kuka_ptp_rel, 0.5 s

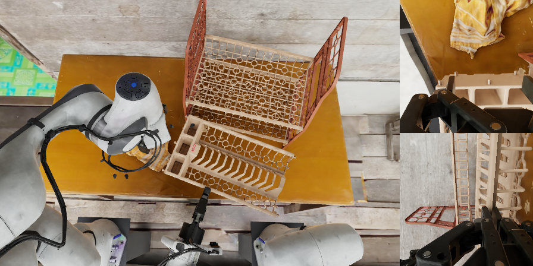R joints 15 -76 113 -153 2 117 27, 163 -59 176, 95 -32 1, 2 3 -100, 7. L joints -37 -27 2 -146 3 118 72, 324 106 276, 1 2 -100, 94 -34 0, 86. Camera 54 -43 1131, 31 1 -95, 3 -100 -1

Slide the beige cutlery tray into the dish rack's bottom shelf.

R: PTP_REL {A1 0.01, A2 0.01, A3 -0.03, A4 0.03, A5 0.00, A6 -0.05, A7 0.02}
R: GRIP(0.0)
L: PTP_REL {A1 0.02, A2 0.09, A3 -0.08, A4 0.12, A5 -0.05, A6 -0.02, A7 -0.02}
L: GRIP(85.4)
